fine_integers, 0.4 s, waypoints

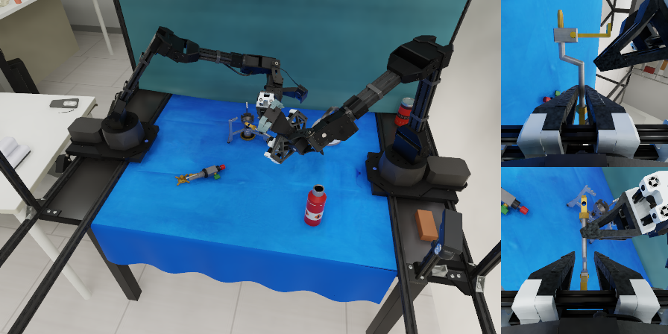R -56 -59 174, 65 56 -51, 75 -39 53, 27. L -20 -27 162, -79 3 -61, -61 -1 79, 7. Camera -819 -128 792, 70 13 -70, 17 -99 -1
-5586,-5861,17428,-20895,-17215,-15481,2656,-2030,-2651,16219,16815,-16794,-8580,703

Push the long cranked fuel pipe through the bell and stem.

-4444,-4992,16284,-20985,-17444,-15564,2556,-2010,-2667,16249,16783,-16821,-8613,0
